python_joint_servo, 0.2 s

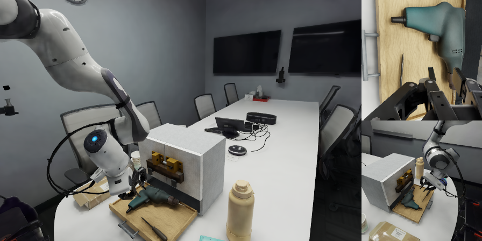R joints -17 26 5 -133 131 170 -50, 487 -120 173, 48 8 -88, 88 -9 47, 30. Camera 64 -586 664, 81 50 -30, 51 -86 -3
arm.servo_j([-0.296, 0.462, 0.086, -2.314, 2.289, 2.975, -0.876])
arm.gripper.move(0.030)

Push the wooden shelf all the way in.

arm.servo_j([-0.342, 0.477, 0.239, -2.371, 2.167, 3.261, -0.657])
